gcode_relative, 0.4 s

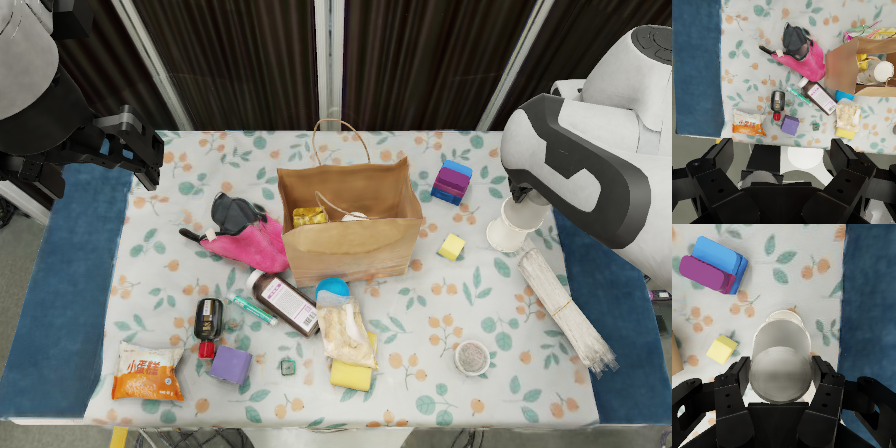R 566 -327 180, 0 0 -100, 6 -100 0, 54. L 404 221 464, 0 -1 -100, 14 -99 0, 85. Camera 200 -25 860, 40 4 -92, 6 -100 -2

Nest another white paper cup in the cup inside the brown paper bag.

T1 G91 G1 X-8.9 Y54.2 Z70.1 A0.1 B0.2 C2.0 S53.7
T2 G91 G1 X0.0 Y0.0 Z0.0 A0.0 B0.0 C0.0 S84.7
